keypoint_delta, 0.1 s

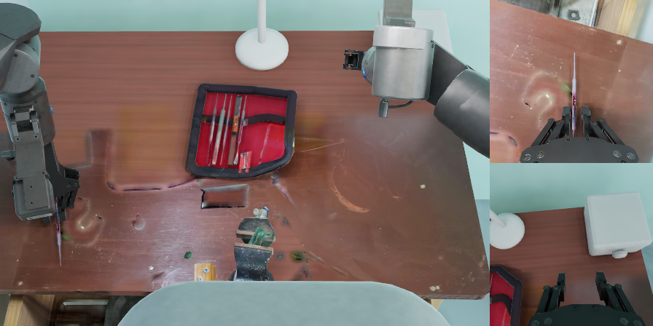R 160 725 628, 6 74 67, 100 1 -9, 39. L -300 837 447, -2 95 -32, -98 -9 -20, 15. Camera 857, -3 84 53, 100 3 0

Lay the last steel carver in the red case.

R500500500496500501505500500 L501508500495501499504501501
